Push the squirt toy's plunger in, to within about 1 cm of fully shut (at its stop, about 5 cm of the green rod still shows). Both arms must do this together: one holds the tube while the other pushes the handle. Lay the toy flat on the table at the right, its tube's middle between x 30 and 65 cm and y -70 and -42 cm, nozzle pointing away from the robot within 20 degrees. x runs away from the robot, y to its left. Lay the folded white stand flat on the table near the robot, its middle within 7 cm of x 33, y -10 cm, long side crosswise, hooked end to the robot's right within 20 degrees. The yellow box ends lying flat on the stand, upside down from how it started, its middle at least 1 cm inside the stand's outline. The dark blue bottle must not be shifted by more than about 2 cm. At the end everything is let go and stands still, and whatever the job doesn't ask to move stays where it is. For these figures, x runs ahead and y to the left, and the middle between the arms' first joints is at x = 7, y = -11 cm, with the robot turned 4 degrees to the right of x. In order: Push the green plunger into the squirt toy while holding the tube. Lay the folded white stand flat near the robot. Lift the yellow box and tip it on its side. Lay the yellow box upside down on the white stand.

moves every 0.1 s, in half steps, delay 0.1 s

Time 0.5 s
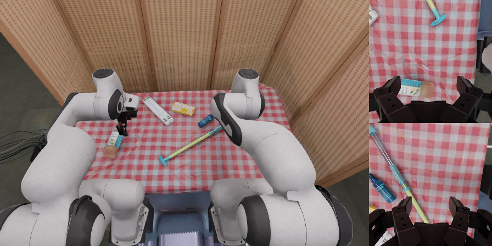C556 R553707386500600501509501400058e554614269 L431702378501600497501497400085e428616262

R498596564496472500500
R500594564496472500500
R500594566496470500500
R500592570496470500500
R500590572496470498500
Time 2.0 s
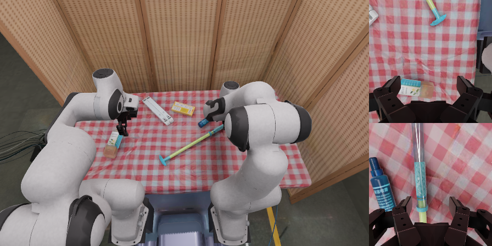C556 R551752414501600500550499413058e553612326 L431702378501600497501497400085e428616262

R496560530498492502500
R497544524500494502500
R495538520
R495534518
R495532516
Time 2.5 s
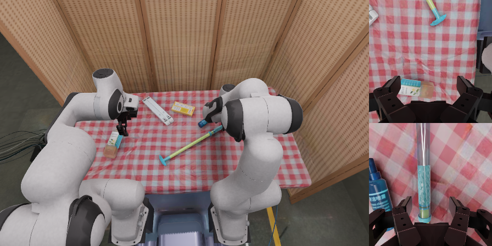C556 R552760417501600499552499415058e552615335 L431702378501600497501497400085e428616262

R495532514
R495534514
R493536514
R493530514
R493526514
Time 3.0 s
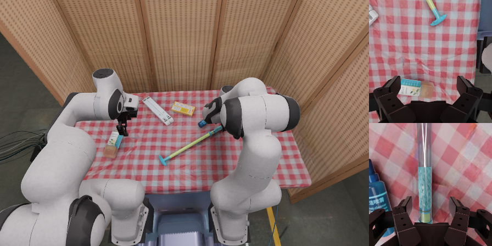C556 R552763418501600499552499415058e552617338 L431702378501600497501497400085e428616262

R493520512
R493516512
R493514510
R493514510
R494514508
